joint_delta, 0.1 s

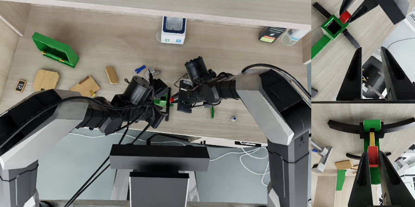R joints 30 128 -73 4 15 125, 347 -63 69, 4 50 -87, -100 10 1, 12. L joints -46 119 -60 -15 -10 -2, 293 -22 131, 16 -63 -76, -71 -61 35, 22. Camera 152 -2 830, 23 0 -97, 2 -100 0

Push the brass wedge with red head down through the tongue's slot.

R502492503497499504488 L500500500500500500501
